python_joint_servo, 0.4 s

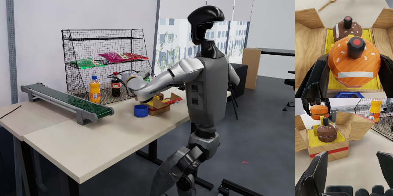R joints 10 -49 -3 5 47 -17 68, 233 -175 97, 50 86 -9, 86 -51 0, 60. L joints -46 54 -37 1 -37 16 -71, 262 38 111, -12 -85 -51, -99 15 -1, 50. Camera -401 902 443, 59 -75 -32, -78 -62 1
right.servo_j([0.179, -0.860, -0.057, 0.087, 0.827, -0.305, 1.194])
right.gripper.move(0.060)
left.servo_j([-0.805, 0.938, -0.653, 0.016, -0.640, 0.277, -1.233])
left.gripper.move(0.050)

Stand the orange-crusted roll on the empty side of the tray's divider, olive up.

left.servo_j([-0.788, 0.894, -0.672, 0.046, -0.601, 0.238, -1.207])
left.gripper.move(0.008)
